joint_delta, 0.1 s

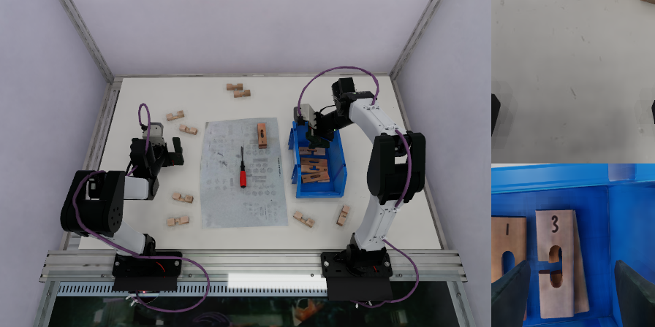R joints 5 110 84 -52 -37 -80, 389 -196 88, 12 62 -78, 99 -4 11, 50. L joints -2 90 22 46 3 -1, 379 286 47, 92 -6 -38, -5 -100 4, 87. Camera -173 1 948, 48 2 -88, 1 -100 -2

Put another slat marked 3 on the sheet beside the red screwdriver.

R502511453561502503499
